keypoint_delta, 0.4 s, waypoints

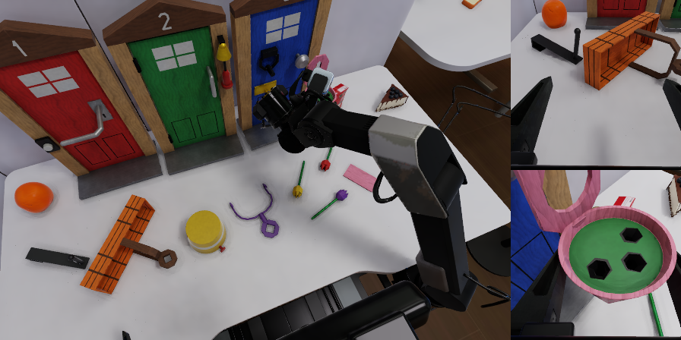R 153 512 478, 42 34 84, 89 3 -45, 68. L -271 571 -35, -38 7 92, 93 2 38, 94. Camera 677, 0 88 48, 100 0 0

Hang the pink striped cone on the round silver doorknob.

R480503497539481488467476526
